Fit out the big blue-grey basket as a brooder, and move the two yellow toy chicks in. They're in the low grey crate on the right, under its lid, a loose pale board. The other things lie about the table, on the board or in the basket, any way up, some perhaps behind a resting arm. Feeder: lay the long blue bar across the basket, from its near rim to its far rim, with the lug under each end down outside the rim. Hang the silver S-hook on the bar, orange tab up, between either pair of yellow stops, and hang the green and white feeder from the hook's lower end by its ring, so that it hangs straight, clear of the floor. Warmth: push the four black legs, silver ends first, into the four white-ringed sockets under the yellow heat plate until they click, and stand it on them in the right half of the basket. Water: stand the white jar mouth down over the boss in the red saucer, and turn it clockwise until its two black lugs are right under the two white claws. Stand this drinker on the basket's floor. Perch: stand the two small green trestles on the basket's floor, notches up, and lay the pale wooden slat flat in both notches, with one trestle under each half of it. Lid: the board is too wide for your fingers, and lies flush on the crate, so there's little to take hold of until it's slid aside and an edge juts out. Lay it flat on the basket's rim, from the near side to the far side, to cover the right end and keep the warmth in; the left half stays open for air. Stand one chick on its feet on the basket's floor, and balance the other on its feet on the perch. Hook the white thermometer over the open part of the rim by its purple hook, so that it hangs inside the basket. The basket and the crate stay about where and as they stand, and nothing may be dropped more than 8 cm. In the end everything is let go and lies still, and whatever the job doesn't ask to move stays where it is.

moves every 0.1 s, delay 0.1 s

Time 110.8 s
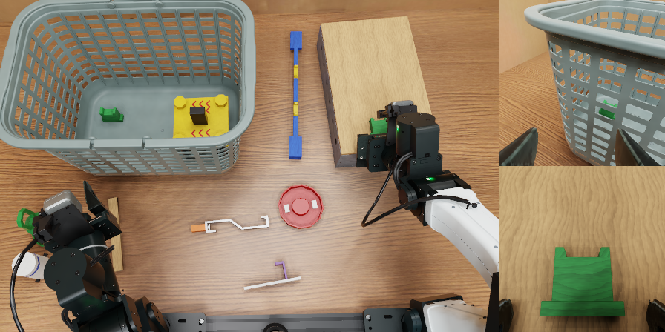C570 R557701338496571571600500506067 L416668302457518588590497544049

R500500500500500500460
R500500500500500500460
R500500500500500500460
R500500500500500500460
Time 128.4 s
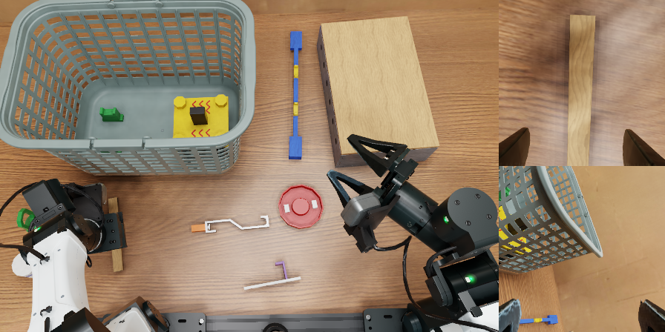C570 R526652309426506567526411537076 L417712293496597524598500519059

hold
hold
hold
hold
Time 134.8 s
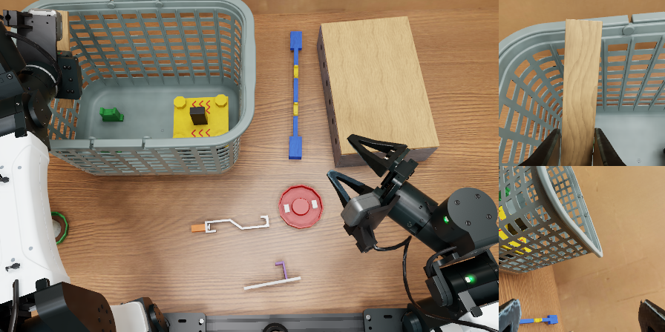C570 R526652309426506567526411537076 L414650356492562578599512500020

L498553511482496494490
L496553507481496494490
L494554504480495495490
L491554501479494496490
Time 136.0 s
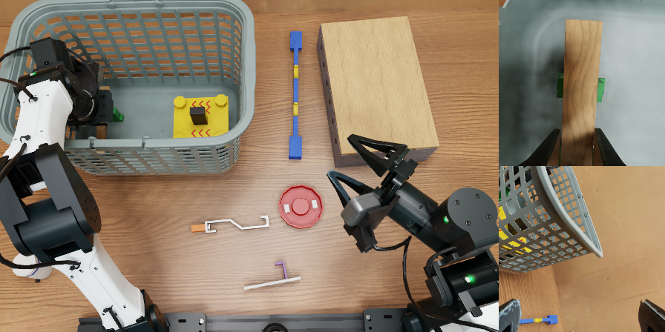C570 R526652309426506567526411537076 L409706356497596528600501507020

L501508496
L500504497
L500503497
L500504497
L501503497
L501503498
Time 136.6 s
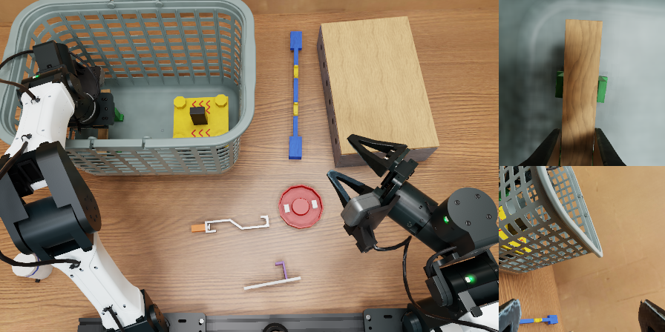C570 R526652309426506567526411537076 L409708355497596527600501508020

hold
hold
hold
L499501502
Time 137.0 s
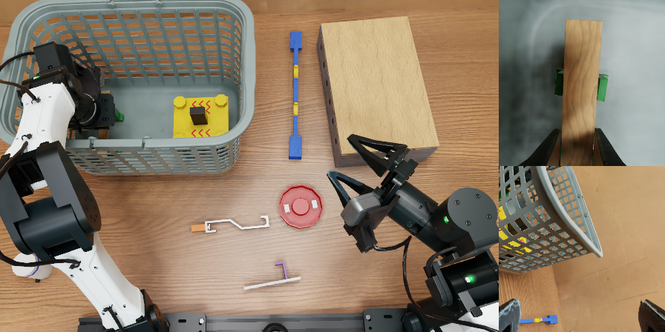C570 R526652309426506567526411537076 L409708355497596527600501509020

L498502504
L499503502499500499490
L500502501
L500498502
L500496502
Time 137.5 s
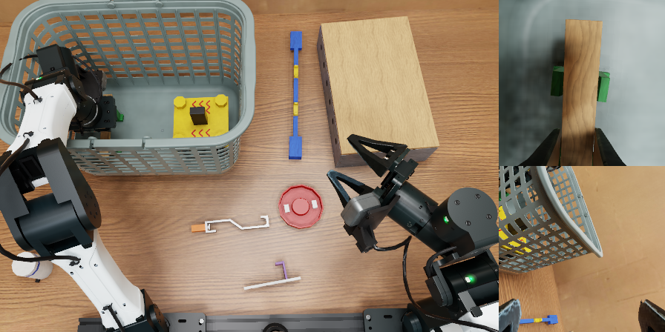C570 R526652309426506567526411537076 L409711354498597525600500509020

L500496502
L500497502
L500497502
L500497502
L500497502
L500497502
L500497502
L499497502
L499497502
L500497502
L500497502
L500497502
L499497502
L499497502
L499497502
L500497502
L500497501
L500498501
L500498501
L500498501
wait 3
L500503499499501500490
L501506499
L500507500
L500509500
L500508500
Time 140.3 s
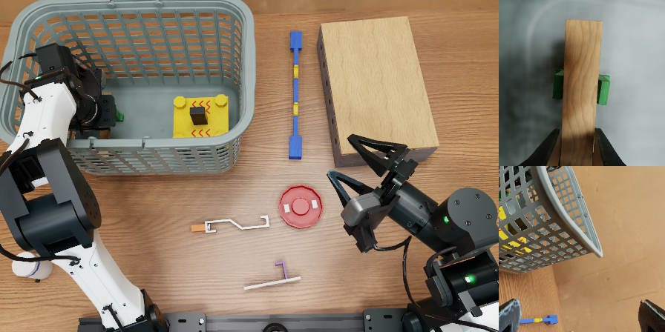C570 R526652309426506567526411537076 L409710355497597526600501509020

L500509499
L500509498
L500509498
L501509498
L501509498
L501509498
L501509498
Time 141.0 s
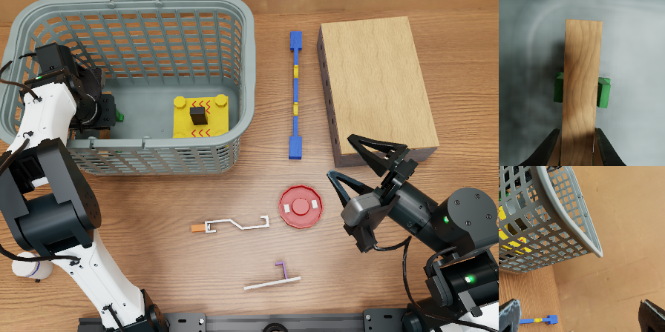C570 R526652309426506567526411537076 L409710355497596526600501509020

L501507498
L500503498
hold
hold
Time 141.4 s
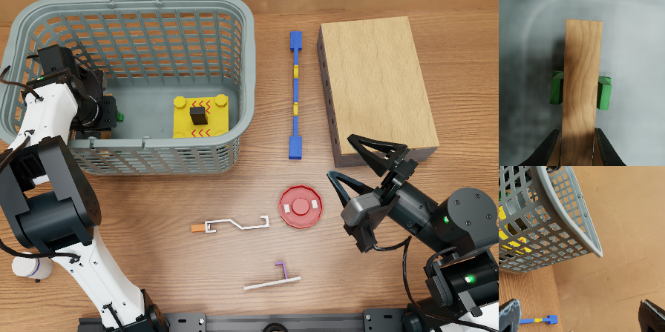C570 R526652309426506567526411537076 L409712355498597525600500508020

hold
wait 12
L500500500500499500529
L500500500500499500529
L500500500500499500522
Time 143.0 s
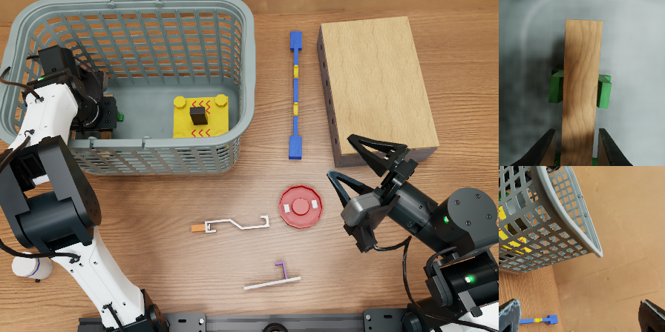C570 R526652309426506567526411537076 L409712355498597525600500508036

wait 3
L499487503502500501500
L498475506503500501500
L501460506505499501500
L502444510509499502500
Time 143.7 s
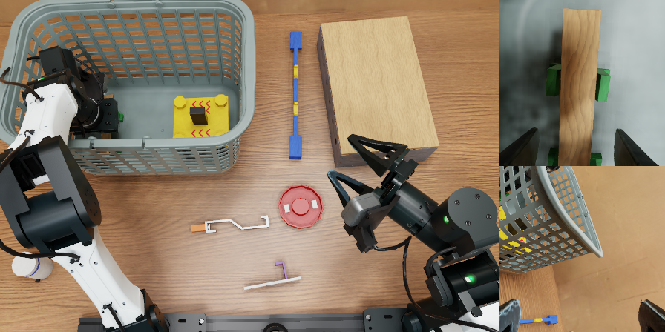C570 R526652309426506567526411537076 L410712353499598522600500508047

L505429510517497502500
L509419510522496502500
L513414506525495501500
L516419501525494499500
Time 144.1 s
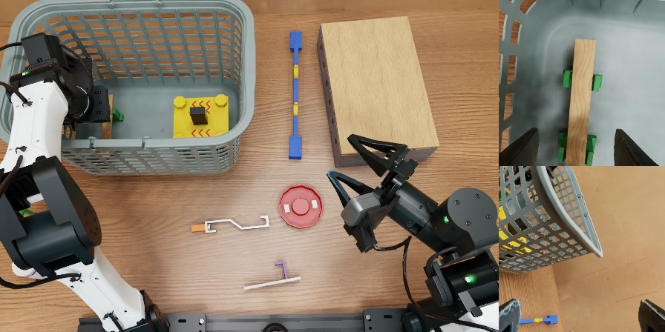C570 R526652309426506567526411537076 L410694355494593535599502511047

L515424496525493498500
L513426492524492496500
L509426486524490494500
L507425483525488493500
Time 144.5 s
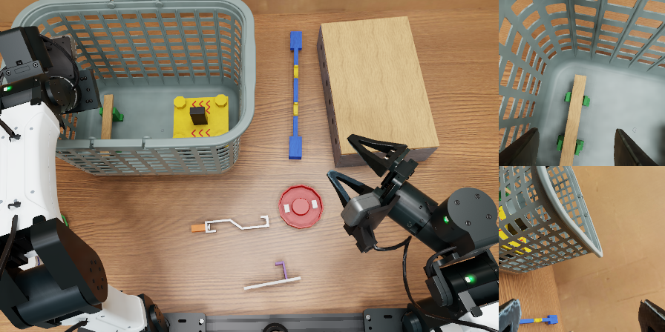C570 R526652309426506567526411537076 L412671354490581558598499519047

L503429475525485490500
L500433468525483487500
L493445458524478482500
L489453453523475478500
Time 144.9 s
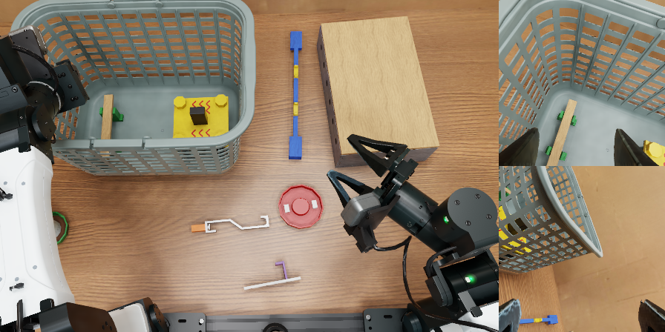C570 R526652309426506567526411537076 L413649346484563576594485532047

L486469450521471474539
L483479449520469471539
L481493449518467469518
L479499450517466468500
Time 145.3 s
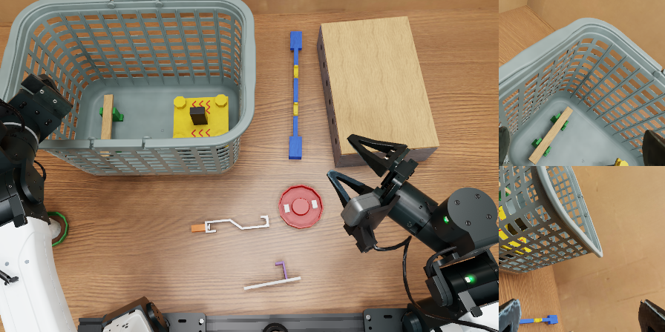C570 R526652309426506567526411537076 L407639329472551581573457552085

L480506452517466468500
L481510451517465469500
L482515452518465469500
L481516453518464470500
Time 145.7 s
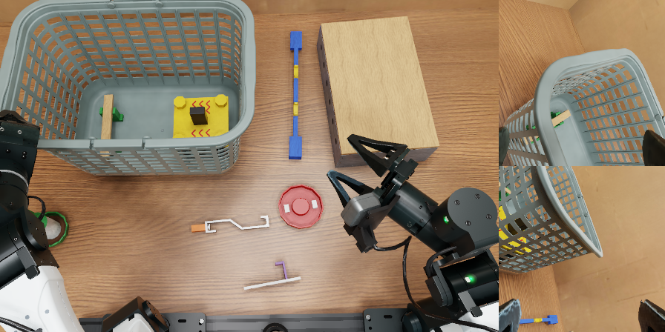C570 R526652309426506567526411537076 L401642313458548577535430563085

L480520456517464470500
L481524458516464470500
L480533461512463469500
L480540464509463468500
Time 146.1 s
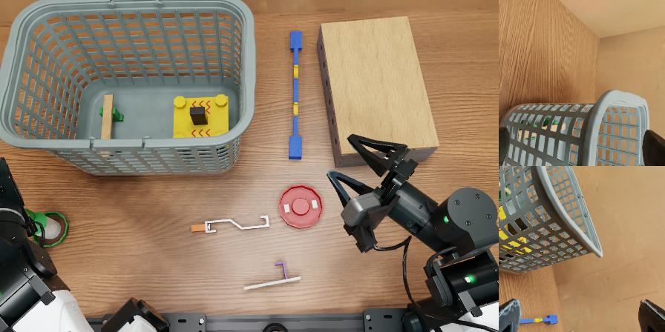C570 R526652309426506567526411537076 L394649299446552566488418556085

L479539467505464468500
L479538470503466469500
L481541474498468468500
L483539476494470469500
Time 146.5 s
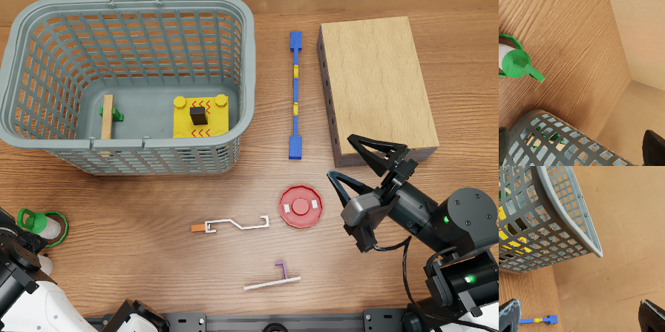C570 R526652309426506567526411537076 L389665288448572546442431543085

L482535479490473469500
L480533481488475470500
L480533484486478472500
L480535486485480473500
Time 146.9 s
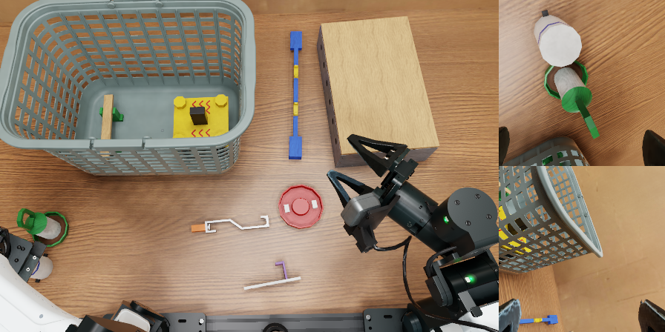C570 R526652309426506567526411537076 L385683281475595521410470531085

L482535489487485479500
L484534491489488485500
L490524493493493492500
L493516495496495497500
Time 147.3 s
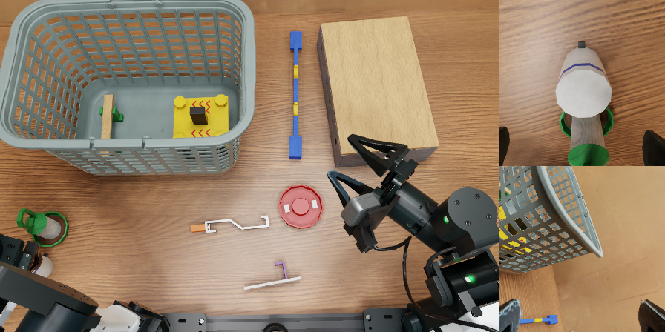C570 R526652309426506567526411537076 L382697278500600504402499520085

L493505497498497501500
L495501496498497501500
L498501495
L498501496
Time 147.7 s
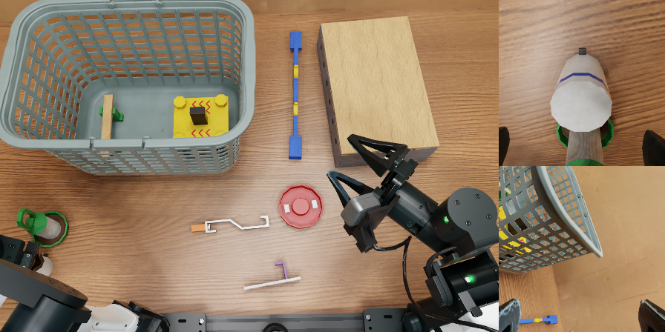C570 R526652309426506567526411537076 L381700278501600502402501519085

L498501496
L498501496
L498501496
L498500498
